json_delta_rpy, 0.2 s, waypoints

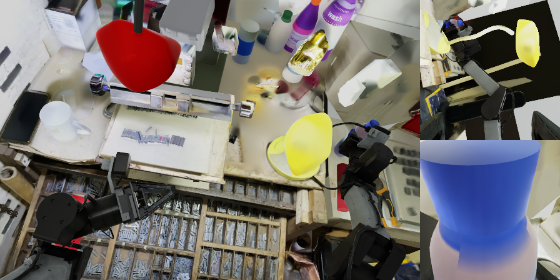R 735 -398 11, 95 -16 -25, -17 -99 -1, 50. L 306 109 198, 59 -81 3, -19 -10 98, 68. Camera 143 50 732, 50 2 -87, 26 -96 13

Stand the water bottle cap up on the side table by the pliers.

{"right": {"position": {"x": -1.7, "y": 2.0, "z": -12.1}, "rotation": {"roll": -0.1, "pitch": 1.4, "yaw": 0.4}, "grip": 0.17}, "left": {"position": {"x": 0.3, "y": -0.1, "z": 0.4}, "rotation": {"roll": 0.4, "pitch": -0.3, "yaw": -0.7}, "grip": 0.70}}
